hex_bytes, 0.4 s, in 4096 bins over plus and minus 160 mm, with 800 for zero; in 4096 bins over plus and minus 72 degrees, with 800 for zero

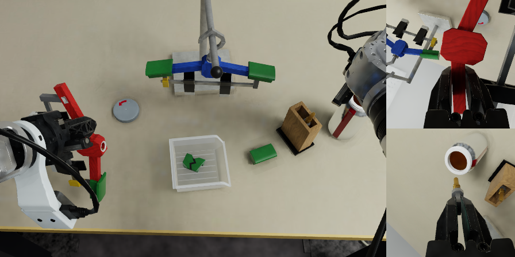R 253 488 332, 25 89 39, -56 46 -69, 5. L -149 478 253, 36 71 61, -91 41 5, 14. Camera 670, 0 89 46, 100 0 0

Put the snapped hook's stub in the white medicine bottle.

8387DC87381E837800FFF800800800800800800FFF
